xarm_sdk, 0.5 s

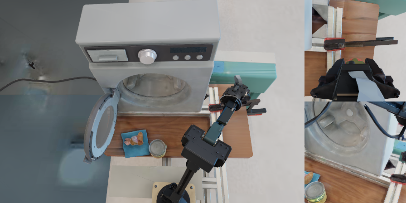R 344 -217 149, 18 -14 -97, 10 -98 16, 37. Camera -2 0 923, 41 10 -91, 5 -99 -9
arm.set_servo_cartesian([343.7, -216.7, 149.4, 170.9, -9.5, 7.2])
arm.set_gripper_position(652)

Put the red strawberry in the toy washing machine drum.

arm.set_servo_cartesian([323.9, -190.8, 151.5, 172.5, -10.9, 1.4])
arm.set_gripper_position(419)
